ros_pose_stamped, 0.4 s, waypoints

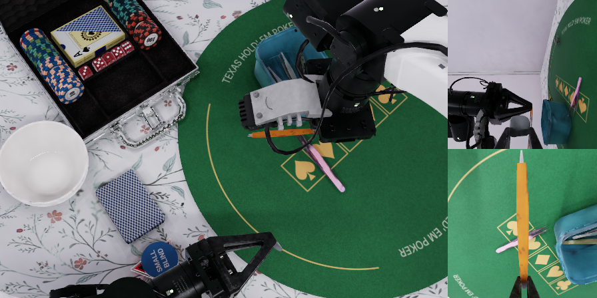R 311 -160 125, -1 6 -100, 99 13 0, 5. L 156 -80 137, 50 -87 0, 0 0 -100, 17. Camera -16 6 879, 36 -5 -93, -1 -100 5
right_pose: {position: {x: 0.3106, y: -0.1602, z: 0.1252}, orientation: {x: -0.659, y: -0.751, z: -0.019, w: 0.025}}
right_gripper: {position: 0.0054}
left_pose: {position: {x: 0.1559, y: -0.0800, z: 0.1370}, orientation: {x: -0.181, y: 0.682, z: -0.684, w: 0.184}}
left_gripper: {position: 0.0167}

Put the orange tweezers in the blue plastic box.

right_pose: {position: {x: 0.3366, y: -0.1585, z: 0.1026}, orientation: {x: -0.840, y: -0.542, z: 0.009, w: 0.025}}
right_gripper: {position: 0.0012}
left_pose: {position: {x: 0.1558, y: -0.0800, z: 0.1372}, orientation: {x: -0.181, y: 0.683, z: -0.684, w: 0.183}}
left_gripper: {position: 0.0152}
